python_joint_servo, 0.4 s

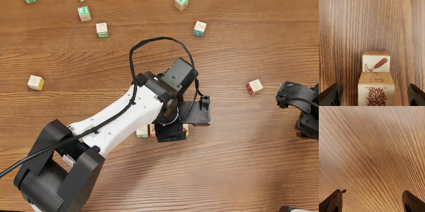R joints -15 87 68 -73 -1 -75, 243 -316 133, -1 0 -100, 87 -49 -1, 62. L joints -40 109 74 -46 11 47, 268 -20 56, -1 -26 -97, -100 -2 1, 61. Camera 28 30 890, 33 -1 -94, -3 -100 0
right.servo_j([-0.269, 1.510, 1.186, -1.276, -0.010, -1.312])
right.gripper.move(0.062)
left.servo_j([-0.700, 1.904, 1.292, -0.800, 0.190, 0.828])
left.gripper.move(0.061)

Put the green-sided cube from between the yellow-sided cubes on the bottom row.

left.servo_j([-0.656, 1.881, 1.450, -0.965, 0.183, 0.779])
left.gripper.move(0.062)
